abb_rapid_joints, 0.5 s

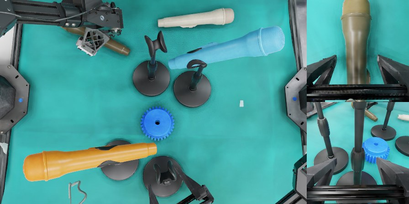R joints 47 47 -20 -68 96 120, -216 -19 122, 82 50 -28, 52 -85 1, 69. L joints 24 26 17 26 72 -144, 209 206 22, 24 50 -83, 90 -43 0, 70. Camera -161 5 798, 20 1 -98, 1 -100 -1
T_ROB_R: MoveAbsJ [46.5,46.8,-19.7,-67.8,95.9,120.4], vmax, fine, tool0;
T_ROB_R: g_MoveTo 69.3;
T_ROB_L: MoveAbsJ [23.6,25.6,17.5,25.6,72.1,-144.2], vmax, fine, tool0;
T_ROB_L: g_MoveTo 69.6;

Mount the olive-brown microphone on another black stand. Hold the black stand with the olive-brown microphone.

T_ROB_R: MoveAbsJ [46.5,45.9,-19.1,-67.9,95.8,120.8], vmax, fine, tool0;
T_ROB_R: g_MoveTo 65.7;
T_ROB_L: MoveAbsJ [23.7,25.6,17.6,25.7,72.1,-144.3], vmax, fine, tool0;
T_ROB_L: g_MoveTo 66.2;
